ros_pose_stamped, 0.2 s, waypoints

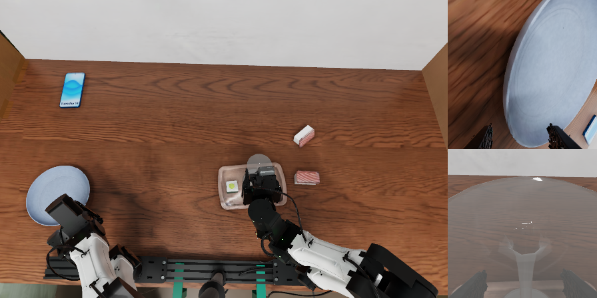R 268 -101 142, 96 8 -26, 8 -100 1, 49. L 152 430 61, 37 54 -76, 42 63 65, 33. Camera 1 0 919, 40 0 -92, 2 -100 1
right_pose: {position: {x: 0.2679, y: -0.1009, z: 0.1423}, orientation: {x: -0.793, y: -0.036, z: -0.607, w: 0.022}}
right_gripper: {position: 0.0491}
left_pose: {position: {x: 0.1518, y: 0.4303, z: 0.0611}, orientation: {x: 0.272, y: 0.897, z: 0.331, w: 0.106}}
left_gripper: {position: 0.0331}

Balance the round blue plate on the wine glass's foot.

right_pose: {position: {x: 0.2679, y: -0.1009, z: 0.1423}, orientation: {x: -0.793, y: -0.036, z: -0.608, w: 0.023}}
right_gripper: {position: 0.0496}
left_pose: {position: {x: 0.1585, y: 0.4412, z: 0.0295}, orientation: {x: 0.283, y: 0.901, z: 0.312, w: 0.098}}
left_gripper: {position: 0.0224}
